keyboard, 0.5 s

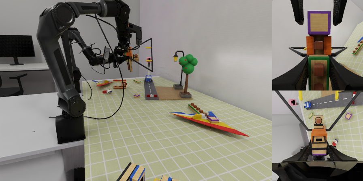R -59 1 847, 3 63 78, -1 78 -63, 48. L -51 50 906, 95 -19 -24, -1 77 -63, 31. Camera 319, 0 28 96, 100 -1 0

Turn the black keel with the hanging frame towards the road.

R> f4 w4 x48 L> f1 x31
